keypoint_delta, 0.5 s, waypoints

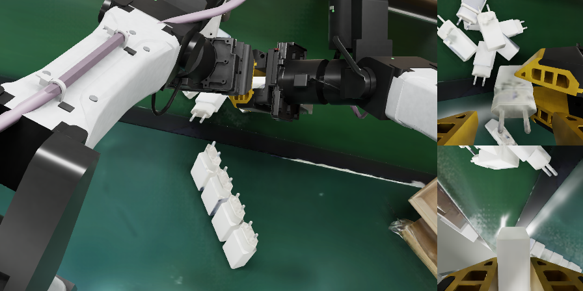R 185 563 515, -67 64 37, 5 54 -84, 20. L 142 524 488, 49 72 49, 87 -43 -24, 56. Camera 704, 22 79 57, 96 -27 0

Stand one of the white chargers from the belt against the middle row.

R500500501499490515501510484 L501500501450524514546475487
